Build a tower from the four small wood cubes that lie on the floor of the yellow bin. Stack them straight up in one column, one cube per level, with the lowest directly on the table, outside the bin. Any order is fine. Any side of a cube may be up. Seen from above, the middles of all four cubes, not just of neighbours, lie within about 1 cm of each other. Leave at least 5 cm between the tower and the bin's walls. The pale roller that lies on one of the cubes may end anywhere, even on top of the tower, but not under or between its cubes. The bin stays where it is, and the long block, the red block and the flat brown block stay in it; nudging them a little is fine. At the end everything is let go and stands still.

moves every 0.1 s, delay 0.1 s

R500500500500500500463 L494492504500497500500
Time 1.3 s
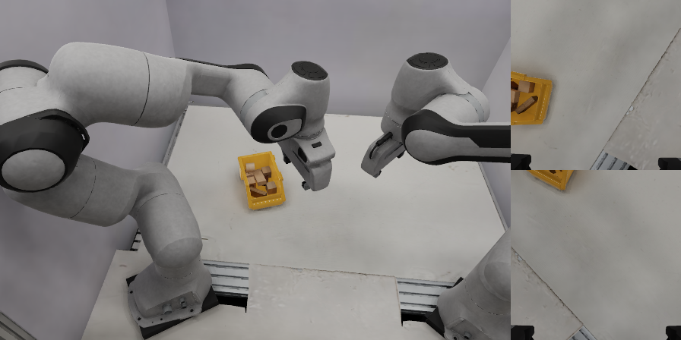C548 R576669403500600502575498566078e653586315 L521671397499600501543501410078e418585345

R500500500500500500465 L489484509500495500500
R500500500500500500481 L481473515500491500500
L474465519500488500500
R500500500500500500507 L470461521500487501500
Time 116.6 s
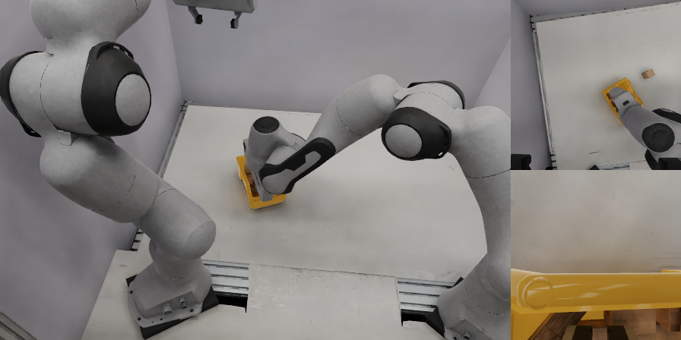C548 R496740447490599511471487595009e580622390 L473611465500600500597500474078e433579354

R500499501500500500540
R501500500500500499539
R502501500499500499518
R502501500499500499510
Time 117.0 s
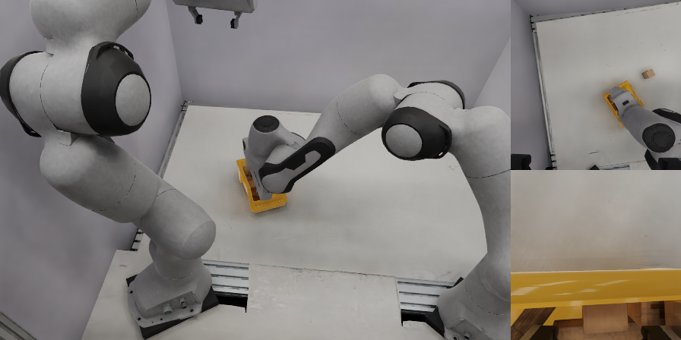C548 R495739447489599511471486595051e580621390 L473611465500600500597500474078e433579354

R502501501499500499508
R502501501499500499507
R502501501499500499507
R502501501499500499507
R502501501499500499507
R505493497499500499507
R509486494499500499506
R511478492499500499506
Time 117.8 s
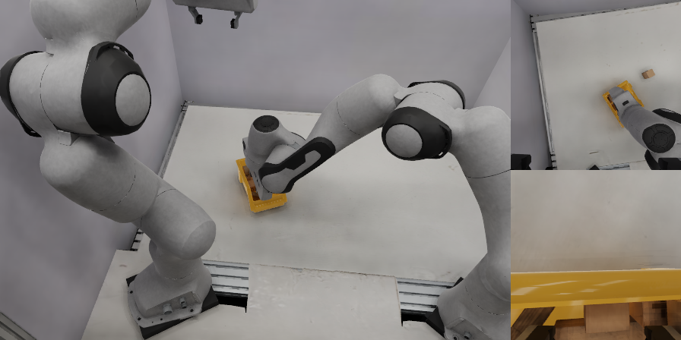C548 R495739447489599511471486595056e580621390 L473611465500600500597500474078e433579354

R512470491
R508467495
R506468498
R501477505501501498500
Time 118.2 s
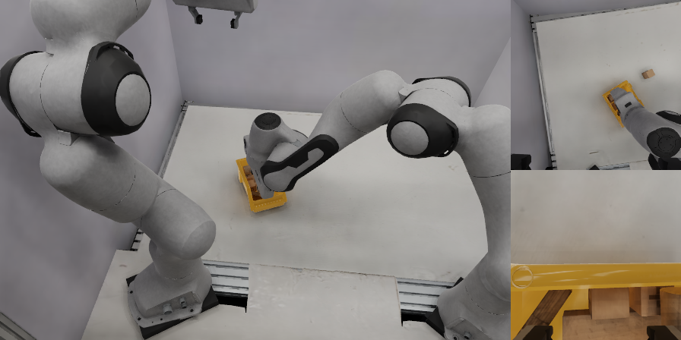C548 R496735446489599512470485594057e581618389 L473611465500600500597500474078e433579354

R497485509502501497500
R496492509502501497500
R494495512504501497500
R492497513505501497500
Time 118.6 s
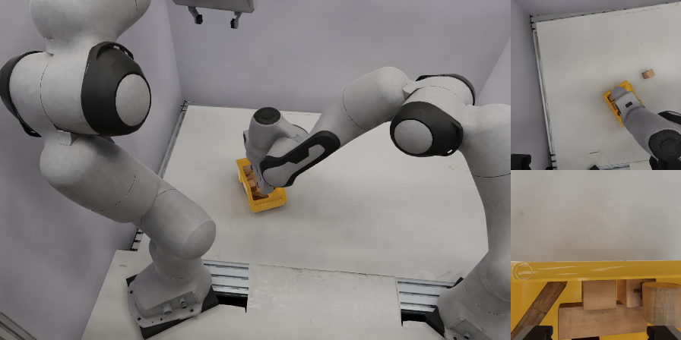C548 R496732448490599514470484594057e581616388 L473611465500600500597500474078e433579354

R490499513505502497500
R490500512504502497500
R491499511504502497500
R492499510503502497500
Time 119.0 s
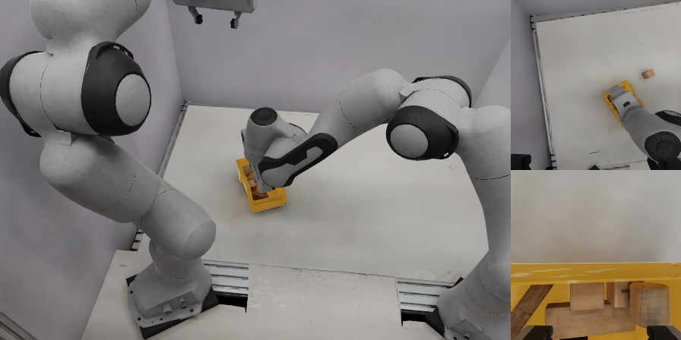C548 R495732450492598517470481593057e580618387 L473611465500600500597500474078e433579354

R494498508503502498500
R495497506502502498500
R496499505
R496500505
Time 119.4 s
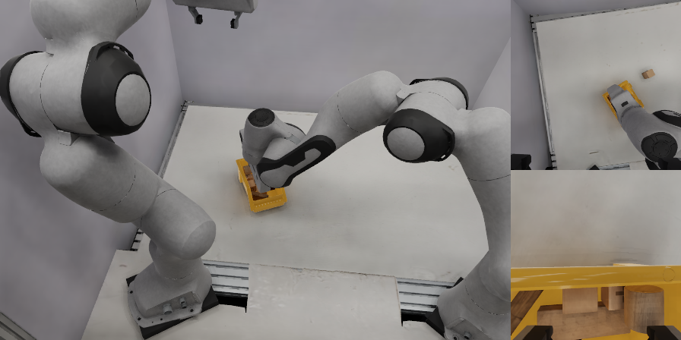C548 R494732451493598519470480593057e579619387 L473611465500600500597500474078e433579354

R496502505
R496503505
R495502505
R495500505
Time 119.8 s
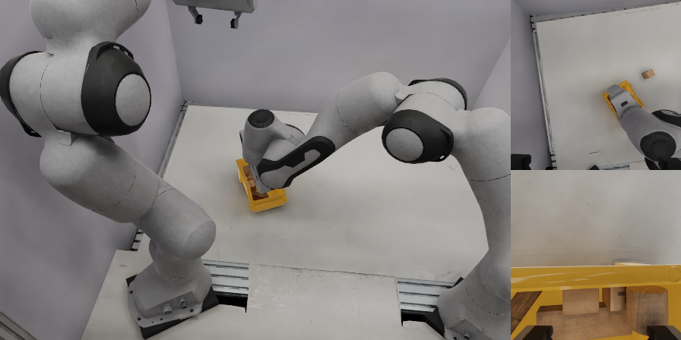C548 R494733451493598519470480593057e578619387 L473611465500600500597500474078e433579354

R495498505
R495497505
R495497505
R495497505
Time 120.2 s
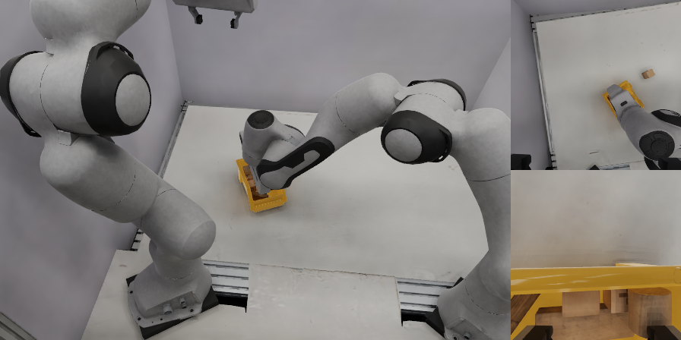C548 R494734451493598519470480593057e578620387 L473611465500600500597500474078e433579354

R496497504
R498498503
R499499501
hold
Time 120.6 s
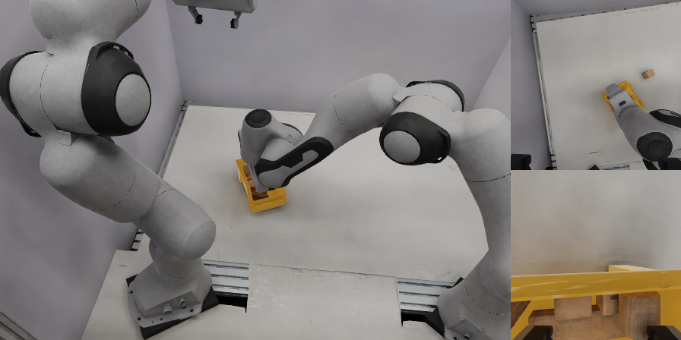C548 R493733453494598520471479593057e578620387 L473611465500600500597500474078e433579354

hold
hold
hold
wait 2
R499501495497499501477
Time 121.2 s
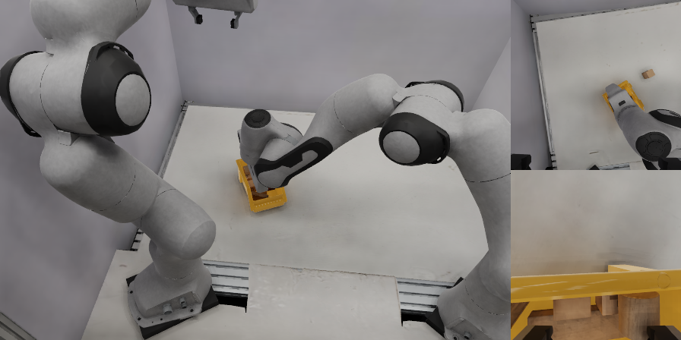C548 R493733453494598520471479593057e577621387 L473611465500600500597500474078e433579354

R498501490495498503477
R497501489495498503486
R497503487493498503507
R498504487492498504500
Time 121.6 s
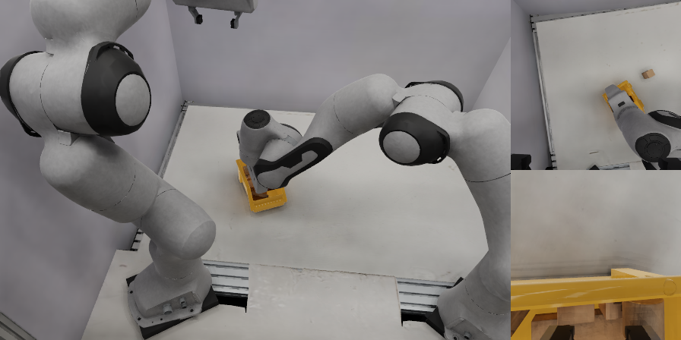C548 R492734451494598519471480593033e577621387 L473611465500600500597500474078e433579354

R500504489493498504500
R501504491493498504500
R501503491493497504500
R501502492494497504500
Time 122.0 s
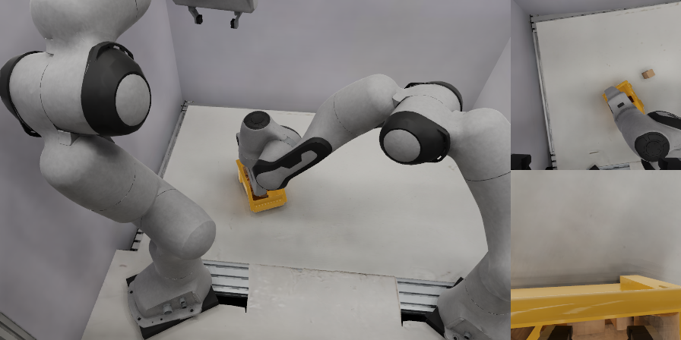C548 R491735449493598516471483594033e578621388 L473611465500600500597500474078e433579354

R501501493495497503500
R501500494496498503500
R501500494496498503500
R501500494496498503500
R501500494496498503500
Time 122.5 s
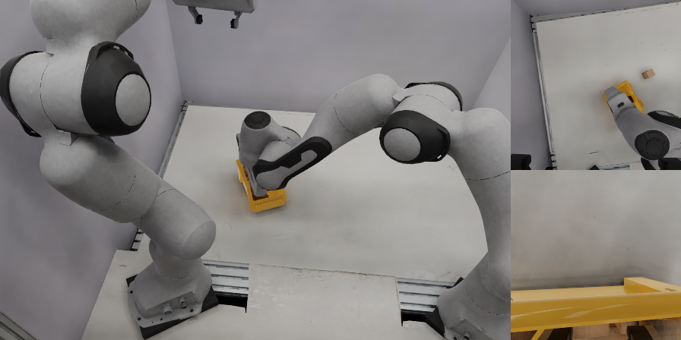C548 R491735449492599514471484594033e578622389 L473611465500600500597500474078e433579354

R501501496497498503500
R502502498498499502500
R501504499
R500505499
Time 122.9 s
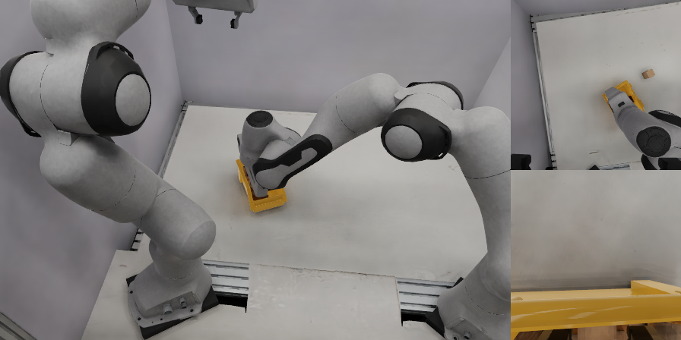C548 R492736448491599511470487594033e579622390 L473611465500600500597500474078e433579354

R499504499
R498503499
R498502500
R498502500
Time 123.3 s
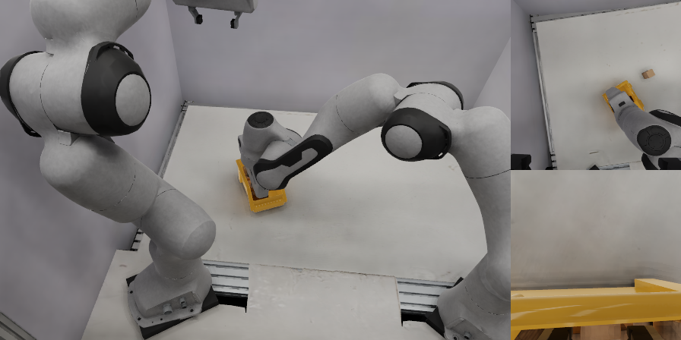C548 R492737447491599511470487594033e579622390 L473611465500600500597500474078e433579354

R498501500
R498501500
hold
hold
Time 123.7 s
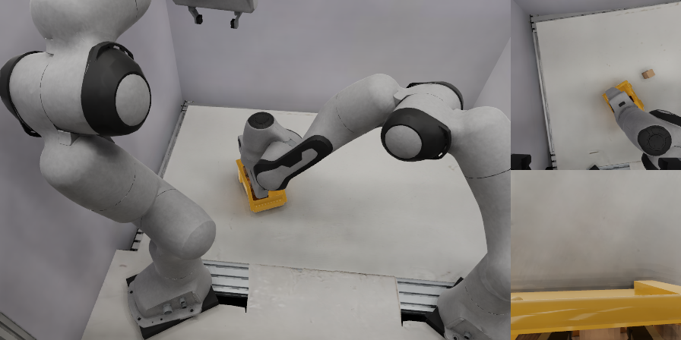C548 R492737447490599511470486594033e579622390 L473611465500600500597500474078e433579354

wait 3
R500501500
R500503501
R500504501
R499505501
R499505501
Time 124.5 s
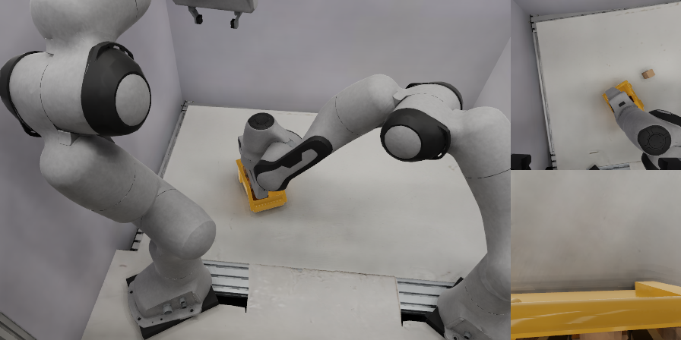C548 R492738447489599511470486594033e579622390 L473611465500600500597500474078e433579354

R499505501
R499505502
R499504502
R499504503
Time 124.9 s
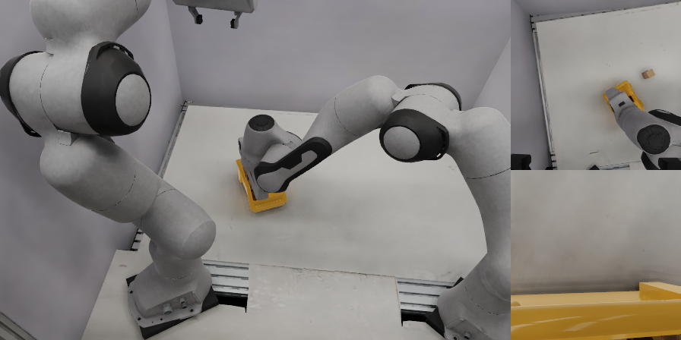C548 R492739447489599511470487594033e579623390 L473611465500600500597500474078e433579354

R499504503
R499505503
R500505503
R500505502
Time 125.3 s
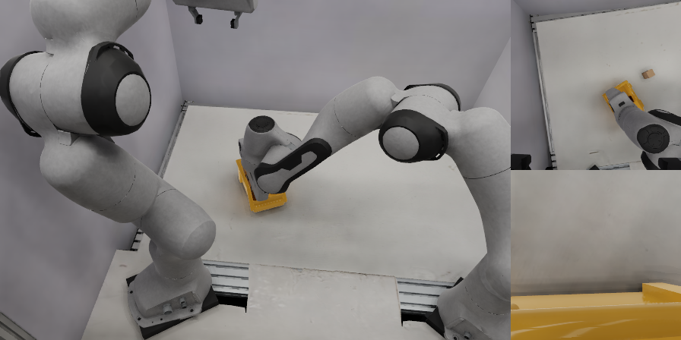C548 R492740447489599510470487594033e578623390 L473611465500600500597500474078e433579354

R501507502
R501507502
R500500500500500500500
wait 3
R500500500500500500536
R500499500500500500536
R501500499500500499524
R502501500
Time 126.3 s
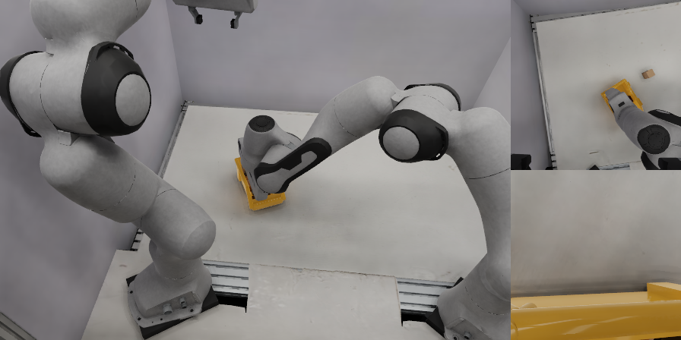C548 R491739447488599511470486594066e578623390 L473611465500600500597500474078e433579354

R503501500
R502501500
R502501500
R502501500
R502501500
R502501500
R502501500
R502501500
R502501500
R502501500
R502500500
R502500500
R504493496
R505485492500500500500
R507477491
R508470489
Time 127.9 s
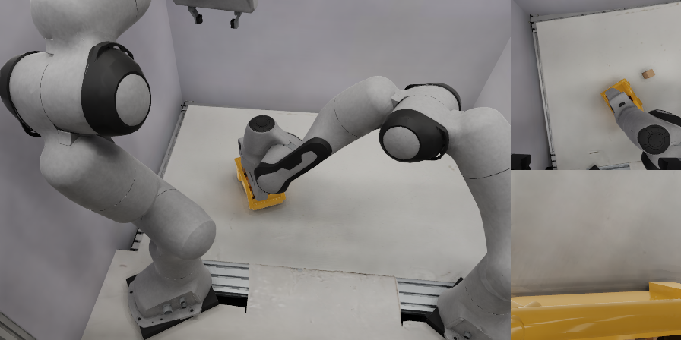C548 R492739446489599511470486594068e579622390 L473611465500600500597500474078e433579354

R505468494
R503468498
R499475507502501499500
R497483512504501498500
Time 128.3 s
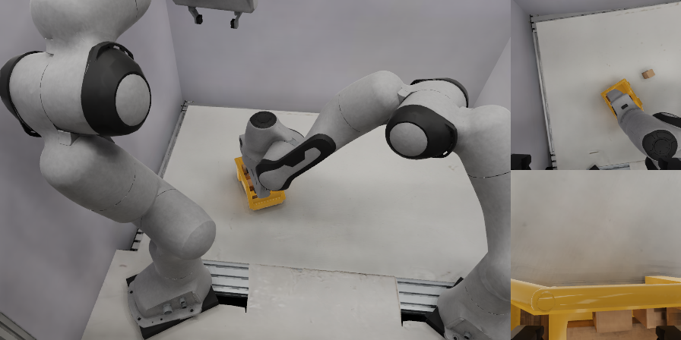C548 R493734446489599511469486594068e580619389 L473611465500600500597500474078e433579354

R496489513504501498500
R494492516505501498500
R492494516506501498500
R491495517507501498500
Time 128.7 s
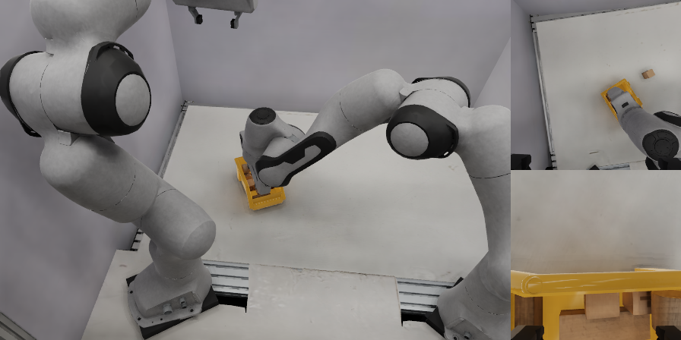C548 R494732449491599513470485594068e580618388 L473611465500600500597500474078e433579354

R490497515506501498500
R490497513505501499500
R490497512505502499500
R491496510504502499500
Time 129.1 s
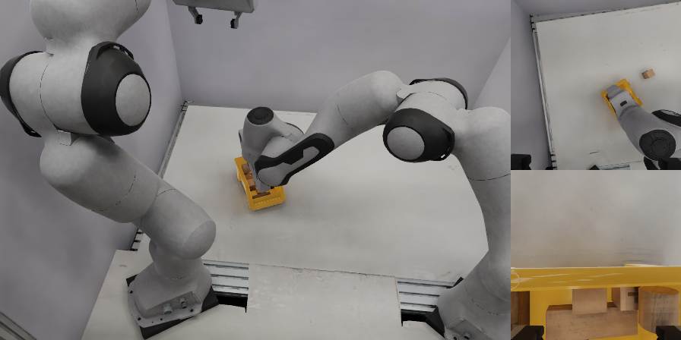C548 R494732451493598516468483593068e579619387 L473611465500600500597500474078e433579354

R491496508504502500500
R491497507503502500500
R491499506503502500500
R491500506503502500500
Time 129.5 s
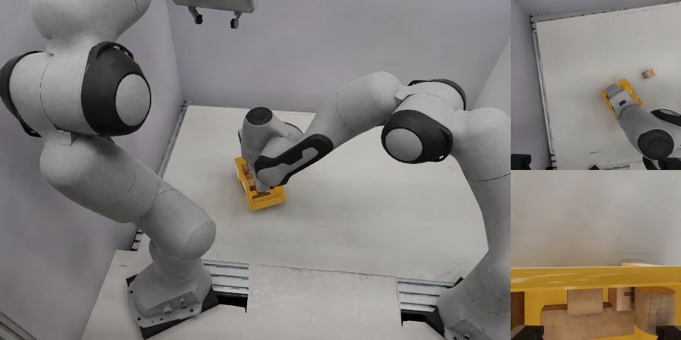C548 R493733452494598517468482593068e578620387 L473611465500600500597500474078e433579354

R492501506503502500500
R492500506503502500500
R491498506503502501500
R491496507503502501500
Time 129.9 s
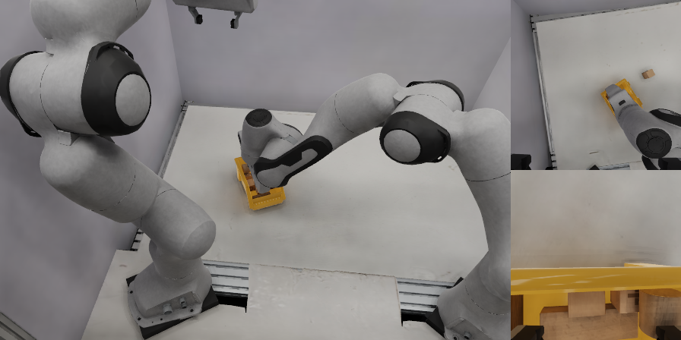C548 R494734451494598517468482593068e578621388 L473611465500600500597500474078e433579354

R491495507504502501500
R491495506504502501500
R491495506503502501500
R492496505503502501500
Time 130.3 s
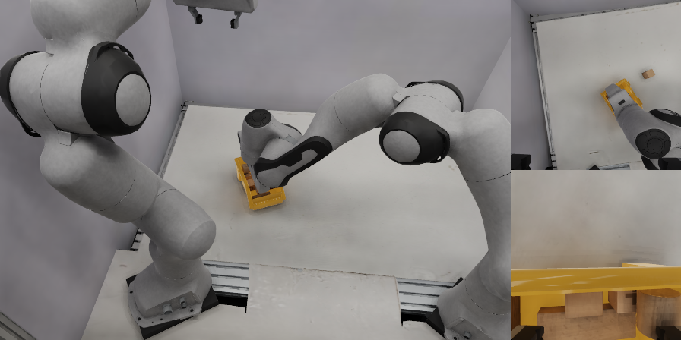C548 R493734452494598518469481593068e578621388 L473611465500600500597500474078e433579354

R494498504
R497500502
hold
hold
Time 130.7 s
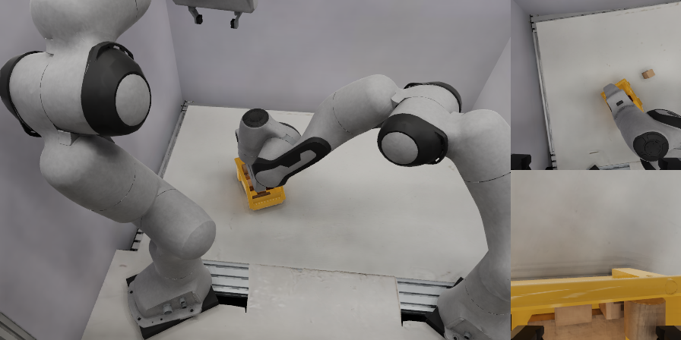C548 R491733453494598520470479593068e577622388 L473611465500600500597500474078e433579354

hold
hold
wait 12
R499500501499499500510
R498501502499498500510
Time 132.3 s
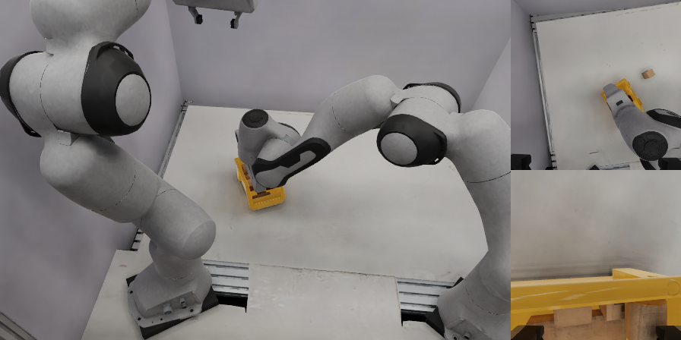C548 R491734453494598520470479593069e577622388 L473611465500600500597500474078e433579354

R498503502499498500508
R498504502
R498506501
R498507501
R498508501
R498509502
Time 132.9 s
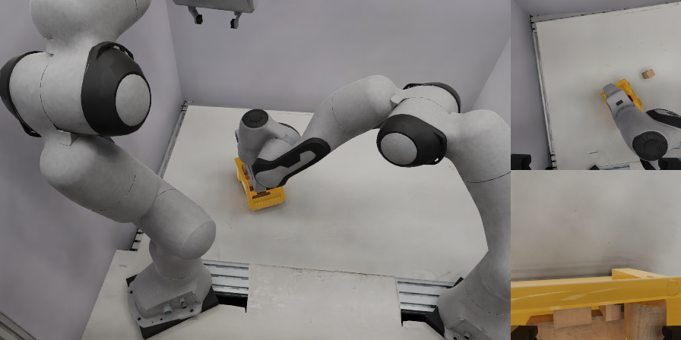C548 R491734453494598520470479593076e577622388 L473611465500600500597500474078e433579354

R498510502
R498510501
R498510501
R498509501
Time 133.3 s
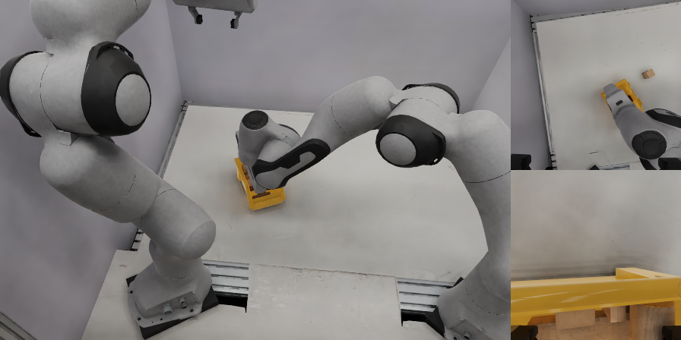C548 R492735453495598520470480593076e576623388 L473611465500600500597500474078e433579354

R498508502
R498507502
R498507502
R498507502
R498507502
R500500500500500500500
hold
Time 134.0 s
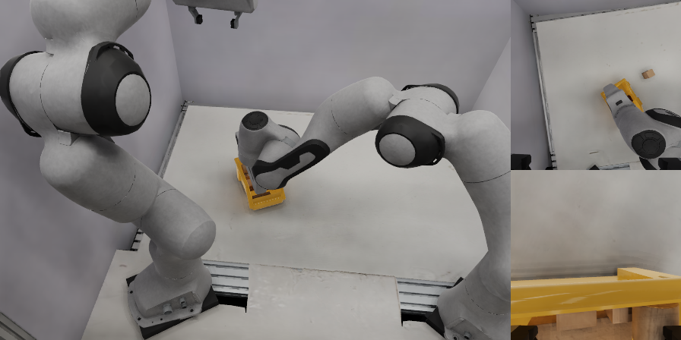C548 R491736453495598520469480593076e576623388 L473611465500600500597500474078e433579354

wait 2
R501499499500500500495
R501499499500500500495
R501499498500500500495
R502499498500500500494
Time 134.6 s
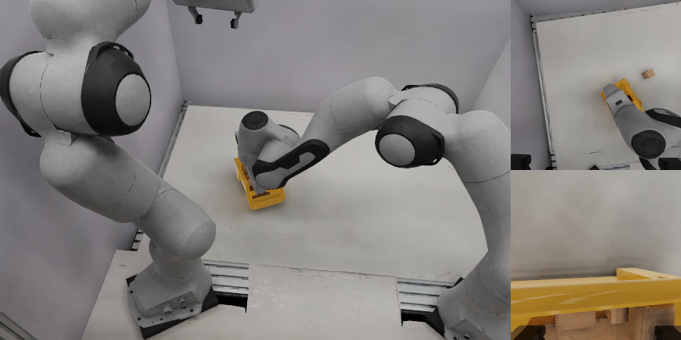C548 R491736453495598520469479593067e576623388 L473611465500600500597500474078e433579354

R502499497500500500494
R502499497500500500495
R503499496500500500494
R503499495500500500494
